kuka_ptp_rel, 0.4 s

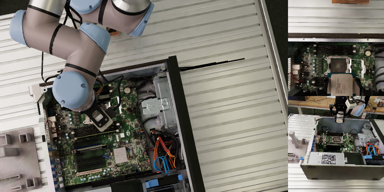R joints 59 -115 126 -102 -90 -31, 333 -46 206, 0 0 -100, -1 100 0, 48. Camera 502 85 1335, -14 3 -99, 19 98 0

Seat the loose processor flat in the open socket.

PTP_REL {A1 0.01, A2 7.85, A3 9.37, A4 -17.21, A5 -0.01, A6 -0.03}
GRIP(8.2)
